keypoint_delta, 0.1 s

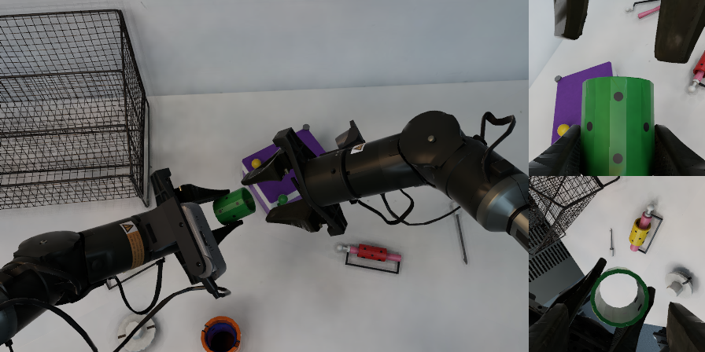R 1 561 290, -78 62 9, 50 70 -51, 53. L -51 597 287, 73 46 51, 38 35 -86, 36. Camera 783, 0 87 49, 100 0 0

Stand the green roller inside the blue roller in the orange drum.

R480517501504503502499498507 L500500500497498506503502494
